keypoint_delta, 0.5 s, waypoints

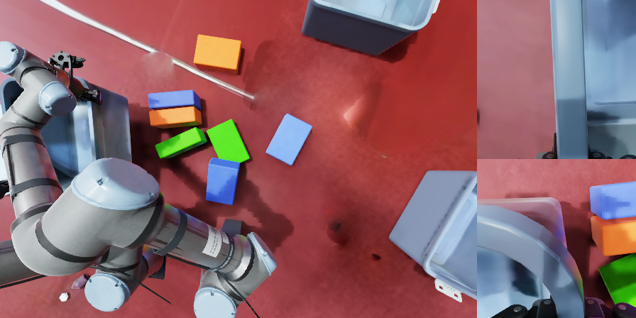R -583 804 188, -1 99 -12, 100 1 -3, 15. L -924 852 -118, 2 98 20, 100 -1 -4, 17. Camera 1190, -6 100 -4, 100 6 0

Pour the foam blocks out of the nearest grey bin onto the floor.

R501528498514497483484497484 L496501501481502486514501485
